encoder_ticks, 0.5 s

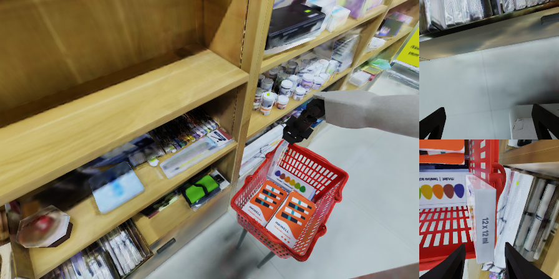R joints -11 -81 39 87 11 13 50, 469 -584 -312, 18 13 -98, 95 25 21, 39. L joints -32 8 0 -99 0 38 0, 311 281 -549, 49 7 -87, -7 -99 -12, 83. Torso joints -254. Base. Head -34 50. Camera 182 17 372, 53 -36 -77, -56 -83 0
1926,1124,2491,3038,2170,2201,2614,39,1683,2141,2046,925,2050,2476,2044,83,-254,0,0,2048,1662,2620

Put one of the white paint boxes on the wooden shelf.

1935,1118,2489,3041,2168,2201,2589,64,1683,2141,2046,925,2050,2476,2044,83,-254,0,0,2048,1662,2620
